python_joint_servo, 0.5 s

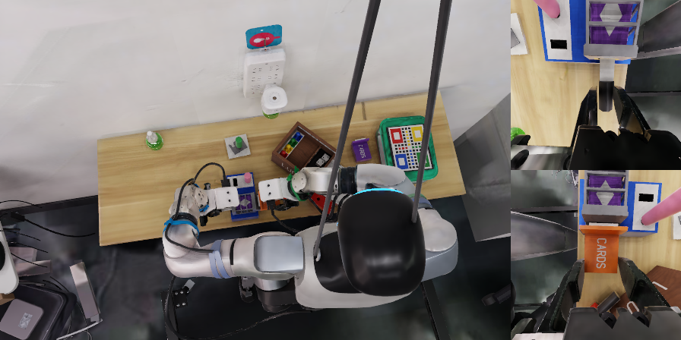R joints -63 3 87 24 38 45 19, 175 124 57, -9 44 -89, 98 17 -1, 42. L joints -4 71 -37 16 -5 -8 -48, 152 278 54, 4 -29 -95, -99 -16 1, 20. Camera -71 178 1220, 27 0 -96, 0 -100 0
right.servo_j([-1.096, 0.052, 1.522, 0.426, 0.655, 0.790, 0.323])
right.gripper.move(0.042)
left.servo_j([-0.073, 1.236, -0.640, 0.279, -0.081, -0.147, -0.837])
left.gripper.move(0.020)

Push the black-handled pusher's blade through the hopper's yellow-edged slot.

right.gripper.move(0.000)
left.servo_j([-0.078, 1.227, -0.651, 0.176, -0.067, -0.041, -0.820])
left.gripper.move(0.000)
